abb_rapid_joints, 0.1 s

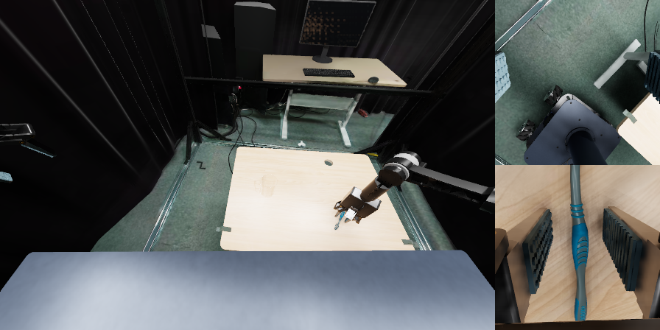R joints -25 16 -105 71 68 -104, 407 -425 19, 7 -6 -100, 65 76 0, 35. L joints -52 -6 -113 78 -122 119, 355 491 447, 30 -1 -95, 62 -75 21, 84. Torso joints 162. Base. Camera 108 1 746, 64 0 -77, 0 -100 0
T_ROB_R: MoveAbsJ [-25.0,16.0,-105.4,70.9,67.7,-103.6], vmax, fine, tool0;
T_ROB_R: g_MoveTo 34.8;
T_ROB_L: MoveAbsJ [-51.8,-6.1,-112.7,78.1,-122.3,118.7], vmax, fine, tool0;
T_ROB_L: g_MoveTo 84.4;
Set_torso [161.9];
Set_base [0.0,0.0,0.0];

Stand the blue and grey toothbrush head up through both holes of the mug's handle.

T_ROB_R: MoveAbsJ [-25.4,16.3,-105.1,70.6,67.3,-103.6], vmax, fine, tool0;
T_ROB_R: g_MoveTo 28.3;
